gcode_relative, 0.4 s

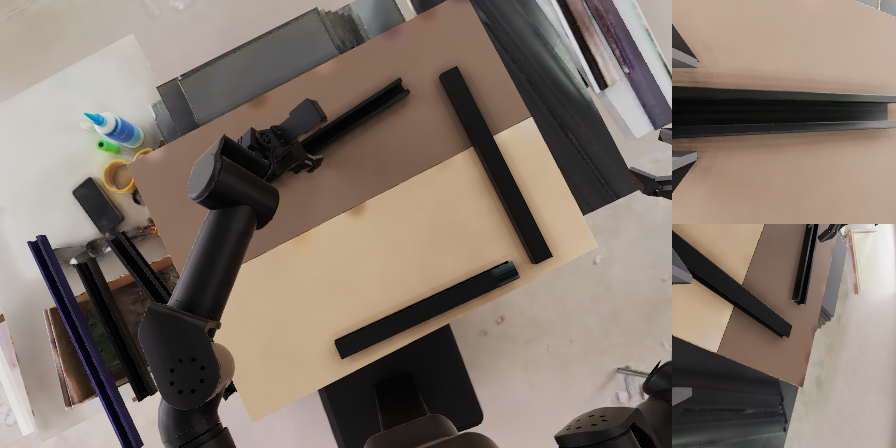R 359 -534 217, 71 41 -58, 50 -87 0, 75. L 610 -18 42, 11 -48 -87, -98 -21 -1, 62. Camera 396 -24 919, 5 1 -100, -35 -94 -3

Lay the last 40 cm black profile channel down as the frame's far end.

T2 G91 G1 X-0.8 Y0.0 Z0.4 A-0.2 B0.2 C0.1 S62.7
